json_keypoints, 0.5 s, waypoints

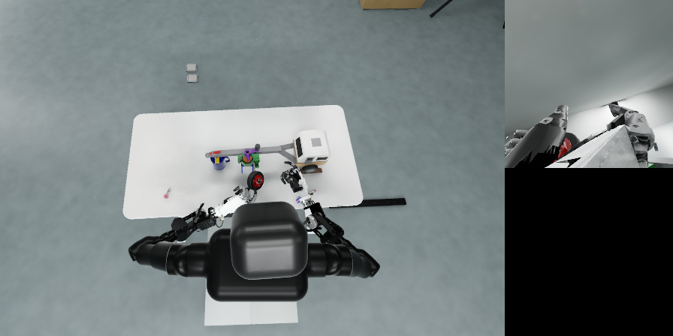R 356 -120 259, 37 66 66, 93 -19 -32, 50, tips -17 111 201, -16 175 213, -29 117 165, -49 121 160, -70 124 156. L 280 13 213, 73 -62 -29, -36 -70 61, 23, tips 19 107 206, 21 162 209, 30 114 158, 51 119 153, 72 125 149. Camera 2 26 1207, 35 -1 -94, 0 -100 1
{"right": {"points": [312.0, -199.4, 180.7, 323.7, -113.6, 270.8, 388.3, -127.1, 248.2], "thumb": [-16.9, 110.8, 201.1], "index": [-16.3, 175.1, 213.3], "middle": [-28.7, 117.2, 164.8], "ring": [-49.4, 121.1, 159.9], "little": [-69.8, 124.1, 155.5]}, "left": {"points": [192.4, 88.3, 247.7, 271.8, -1.8, 226.3, 287.4, 28.8, 199.7], "thumb": [19.3, 107.4, 206.1], "index": [21.4, 162.0, 209.1], "middle": [30.2, 114.3, 157.6], "ring": [51.0, 119.3, 153.0], "little": [71.7, 124.6, 148.8]}}

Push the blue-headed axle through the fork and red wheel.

{"right": {"points": [289.4, -187.6, 147.2, 336.8, -157.7, 258.0, 386.4, -157.7, 218.7], "thumb": [-17.0, 111.6, 200.9], "index": [-16.6, 172.9, 213.7]}, "left": {"points": [192.4, 88.3, 247.7, 276.0, 6.5, 219.1, 283.2, 20.5, 206.9], "index": [21.4, 161.9, 209.1], "middle": [30.1, 114.3, 157.4]}}
